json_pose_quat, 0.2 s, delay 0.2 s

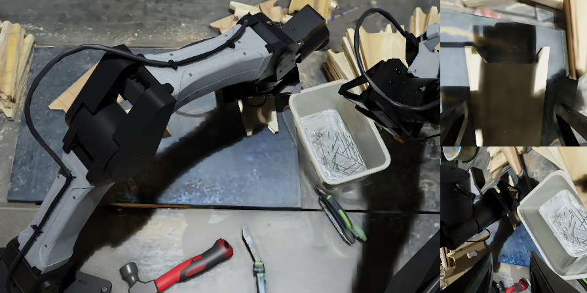R 373 -157 201, 27 63 -72, -4 -74 -67, 40. L 442 3 40, 32 15 -94, 42 -91 0, 89. Camera -12 -63 832, 37 11 -92, 28 -96 0
{"right": {"position": [0.373, -0.157, 0.201], "rotation": [0.351, -0.926, 0.070, -0.121], "gripper": 0.040}, "left": {"position": [0.442, 0.003, 0.040], "rotation": [0.038, -0.961, -0.212, -0.174], "gripper": 0.089}}

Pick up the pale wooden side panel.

{"right": {"rotation": [0.351, -0.926, 0.069, -0.121]}, "left": {"position": [0.441, 0.007, 0.031], "rotation": [0.038, -0.963, -0.208, -0.165]}}
